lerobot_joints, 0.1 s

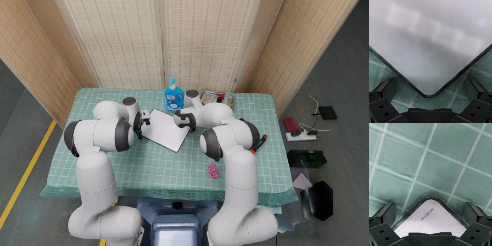R joints 11 43 6 -100 -7 143 46, 631 -58 6, -1 0 -100, -94 -34 1, 85. L joints 1 32 0 -122 0 154 26, 565 266 6, 0 0 -100, -94 -34 0, 85. Camera -86 -21 1189, 53 0 -85, 3 -100 2
{"right_j1.pos": 10.9, "right_j2.pos": 43.3, "right_j3.pos": 6.3, "right_j4.pos": -100.0, "right_j5.pos": -6.8, "right_j6.pos": 142.6, "right_j7.pos": 45.9, "right_grip.pos": 100, "left_j1.pos": 1.2, "left_j2.pos": 31.5, "left_j3.pos": 0.2, "left_j4.pos": -122.4, "left_j5.pos": 0.4, "left_j6.pos": 153.9, "left_j7.pos": 26.0, "left_grip.pos": 100}

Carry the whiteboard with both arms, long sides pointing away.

{"right_j1.pos": 11.8, "right_j2.pos": 43.3, "right_j3.pos": 6.1, "right_j4.pos": -99.9, "right_j5.pos": -6.7, "right_j6.pos": 142.5, "right_j7.pos": 46.6, "right_grip.pos": 100, "left_j1.pos": 0.5, "left_j2.pos": 31.8, "left_j3.pos": 0.1, "left_j4.pos": -121.7, "left_j5.pos": 0.4, "left_j6.pos": 153.4, "left_j7.pos": 25.2, "left_grip.pos": 100}
